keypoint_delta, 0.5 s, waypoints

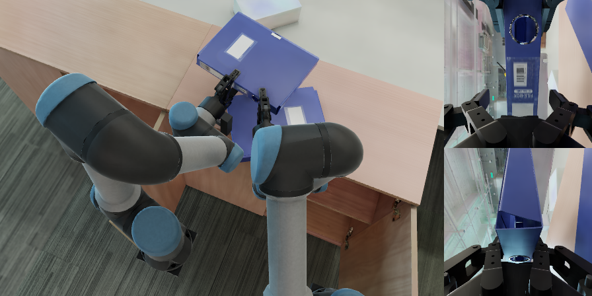R 122 1041 634, -4 0 100, 0 100 0, 34. L 45 1038 693, 59 0 80, 0 100 0, 85. Camera 1213, 0 91 41, 100 0 0

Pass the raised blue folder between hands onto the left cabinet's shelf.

R500500500500535501500466501 L501504500502460500502540500
